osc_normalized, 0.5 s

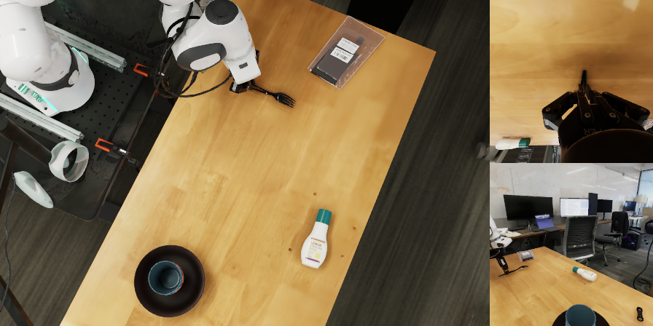R 403 241 21, 20 1 -98, -3 100 1, 13. Camera 648 -285 1420, -11 22 -97, 90 44 0

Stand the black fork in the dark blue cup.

[0.009, -0.301, 0.455, -0.005, 0.201, -0.003, 1.00]
